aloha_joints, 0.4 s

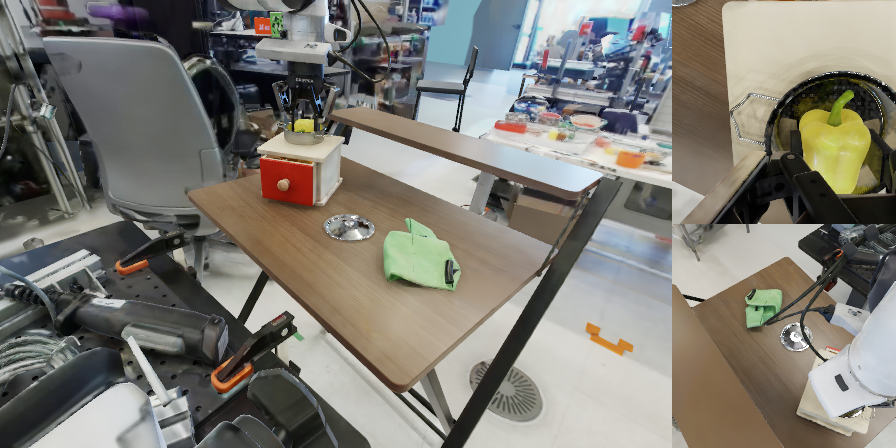R joints 23 46 -6 -80 4 126 -13, 692 235 137, -1 0 -100, -49 87 0, 48. Camera 184 -369 355, 62 60 -51, 72 -70 4
[0.405, 0.809, -0.105, -1.396, 0.076, 2.201, -0.219, 0.54]

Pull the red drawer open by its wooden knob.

[0.405, 0.802, -0.103, -1.405, 0.074, 2.204, -0.226, 0.54]
